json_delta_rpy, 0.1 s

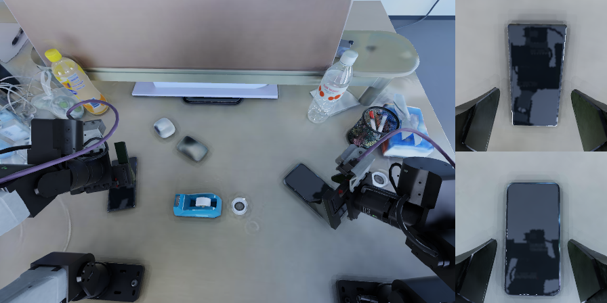R 220 -202 48, 55 60 -58, 73 -68 -1, 87. L 227 327 45, 50 12 -86, 23 -97 0, 87. Camera 55 5 554, 46 6 -89, 6 -100 -3

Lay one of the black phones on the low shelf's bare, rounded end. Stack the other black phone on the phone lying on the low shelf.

{"right": {"position": {"x": 2.9, "y": 1.7, "z": -4.8}, "rotation": {"roll": -0.1, "pitch": 0.1, "yaw": -0.4}}, "left": {"position": {"x": 0.3, "y": 0.1, "z": -4.9}}}
